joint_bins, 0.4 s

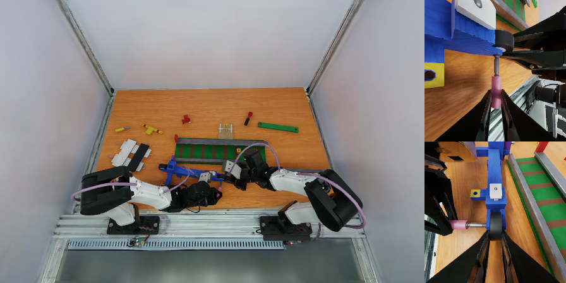R joints 35 76 21 4 -29 -33, 188 -74 41, 17 71 -68, 98 -21 3, 16. L joints -75 88 26 21 -8 -69, 116 -34 39, 32 -68 -66, -16 -73 67, 14. Camera -173 -9 944, 52 0 -85, 0 -100 0

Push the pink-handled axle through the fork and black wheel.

124 132 131 127 125 126 0 123 126 127 125 123 124 0
